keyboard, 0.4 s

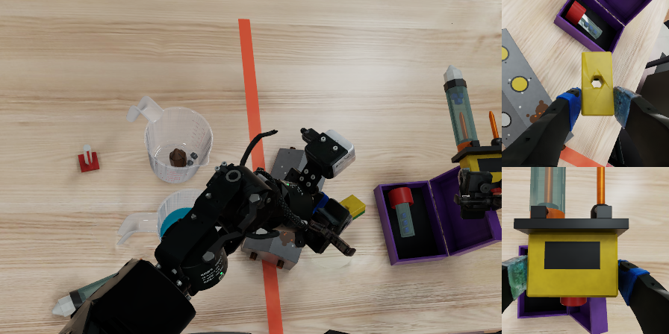R 457 709 318, 0 74 68, 100 -7 7, 66. L 248 731 255, 75 64 16, 53 -44 -72, 26. Camera 865, 17 91 39, 98 -18 0

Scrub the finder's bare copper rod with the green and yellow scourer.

R> d42 r6 s22 k2 e8 j2 x40 L> d19 f20 s23 i5 e7 j1 x26
